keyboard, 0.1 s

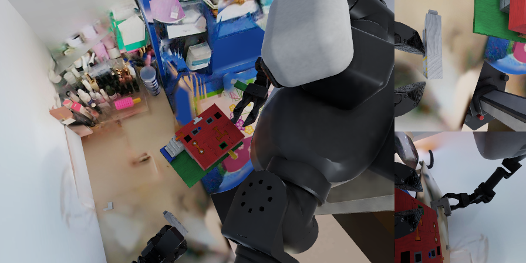R 158 859 348, -51 0 -86, -83 26 49, 28. L -65 935 -39, 36 87 34, 69 -1 -72, 47. Camera 1000, 0 94 34, 100 0 0

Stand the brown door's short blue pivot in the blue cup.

L> a3 r7 s2
